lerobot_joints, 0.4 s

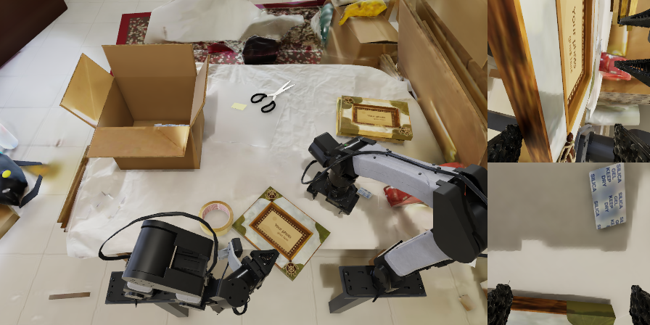R joints 31 86 53 -58 1 67, 205 -192 59, 0 -2 -100, -60 -80 1, 81. L joints -101 111 13 73 -46 -108, 57 -19 32, 58 -75 -31, 19 -25 95, 60. Camera -162 49 844, 55 0 -84, -2 -100 -1
{"right_j1.pos": 30.8, "right_j2.pos": 85.8, "right_j3.pos": 53.5, "right_j4.pos": -57.9, "right_j5.pos": 1.0, "right_j6.pos": 67.2, "right_grip.pos": 86, "left_j1.pos": -101.3, "left_j2.pos": 111.0, "left_j3.pos": 12.7, "left_j4.pos": 73.2, "left_j5.pos": -46.2, "left_j6.pos": -108.3, "left_grip.pos": 64}

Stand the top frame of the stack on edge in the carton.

{"right_j1.pos": 24.6, "right_j2.pos": 85.1, "right_j3.pos": 64.3, "right_j4.pos": -67.6, "right_j5.pos": 9.6, "right_j6.pos": 49.2, "right_grip.pos": 85, "left_j1.pos": -99.0, "left_j2.pos": 111.8, "left_j3.pos": 14.3, "left_j4.pos": 72.3, "left_j5.pos": -46.2, "left_j6.pos": -108.4, "left_grip.pos": 64}
